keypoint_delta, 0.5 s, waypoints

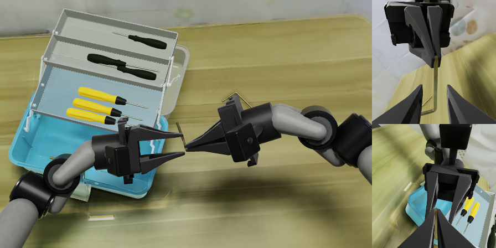R 10 685 248, -92 35 -19, -34 -48 81, 3. L -15 716 261, 99 1 11, 9 49 -87, 27. Camera 879, 0 92 38, 100 0 0

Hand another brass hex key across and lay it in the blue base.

R500500500499497504502502497 L510500503498487522503514475
